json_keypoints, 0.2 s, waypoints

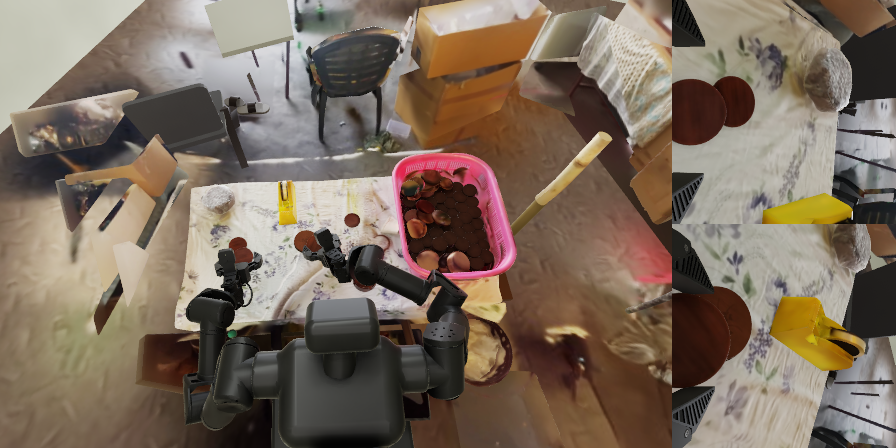R 515 59 62, 67 37 -65, 49 -87 0, 86. L 471 343 68, 75 14 -64, 16 -99 -3, 107. Camera -116 12 1350, 48 -2 -88, -5 -100 0
{"right": {"points": [434.5, 14.9, 139.4, 488.6, 105.7, 61.8, 540.5, 13.2, 62.2]}, "left": {"points": [381.2, 326.2, 144.9, 481.8, 280.7, 65.8, 461.0, 406.0, 69.4]}}

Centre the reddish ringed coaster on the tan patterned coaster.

{"right": {"points": [422.2, 28.8, 139.9, 485.3, 103.1, 62.6, 518.1, 46.7, 62.8]}, "left": {"points": [381.3, 326.3, 144.9, 481.8, 280.2, 65.8, 461.1, 406.3, 69.3]}}
